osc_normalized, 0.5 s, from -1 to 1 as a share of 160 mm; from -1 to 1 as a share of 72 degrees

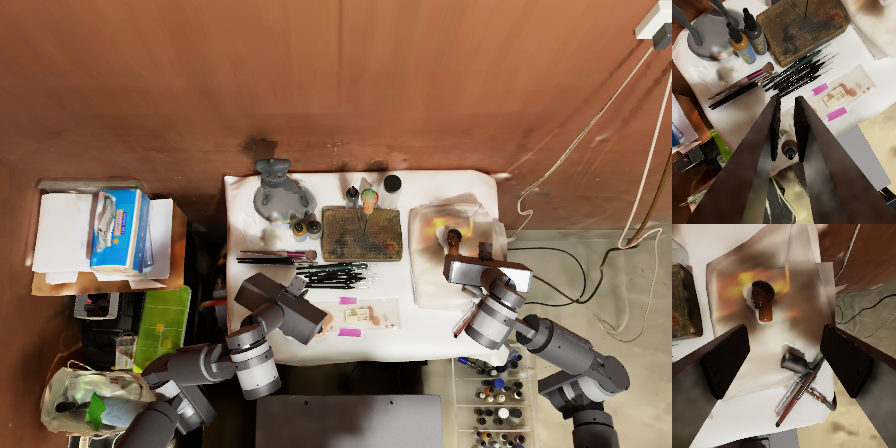R 496 -269 114, 39 -7 -92, -14 -99 1, 60. L 420 112 166, 37 -22 -90, -52 -85 -1, 11. Camera 228 39 1322, 28 0 -96, 0 -100 0

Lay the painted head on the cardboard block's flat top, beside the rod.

[0.216, 0.153, -0.085, -0.008, -0.055, -0.027, -0.30, 0.000, 0.000, 0.000, -0.001, -0.001, 0.003, 0.79]
